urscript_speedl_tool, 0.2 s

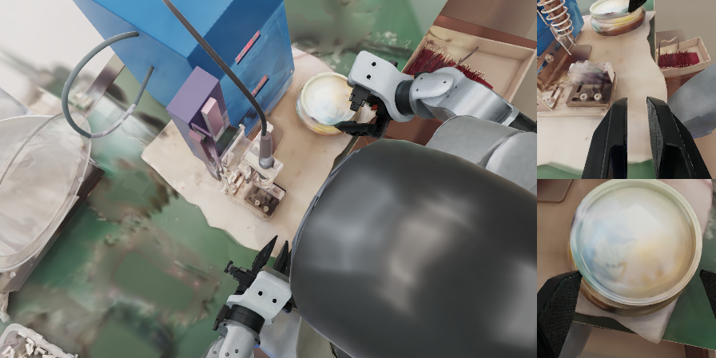R 129 676 272, -59 76 25, 39 0 92, 81. L 18 662 48, 39 33 86, 87 18 -46, 12. Camera 718, 0 98 22, 100 0 0

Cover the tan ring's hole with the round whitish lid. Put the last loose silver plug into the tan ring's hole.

speedl(in_tool([0.000, 0.003, 0.004, 0.00, 0.00, 0.00]), a=5) # right
rq_move(0) # right
speedl(in_tool([0.000, 0.000, 0.000, 0.00, 0.00, 0.00]), a=5) # left
rq_move(219) # left
